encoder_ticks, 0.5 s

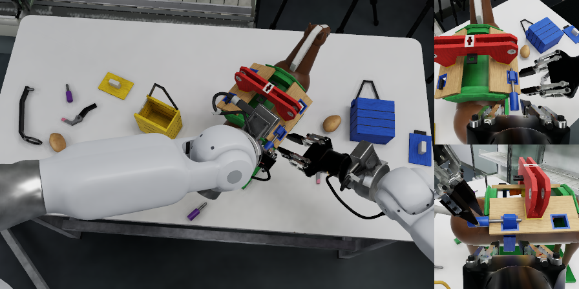R joints 74 27 -130 105 89 4 -22, 536 -171 174, 51 70 -50, 81 -59 -1, 32. L joints -62 -76 81 -98 -157 34 -41, 501 -132 228, 39 -31 -87, -63 -78 0, 26. Camera 184 -41 1081, 35 1 -94, 4 -100 0
2885,2352,569,3248,3058,2096,1795,32,1338,1183,2974,936,266,2431,1585,26

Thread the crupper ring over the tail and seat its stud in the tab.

3029,2250,495,3271,2999,2022,1733,33,1278,1221,2955,903,207,2463,1562,26
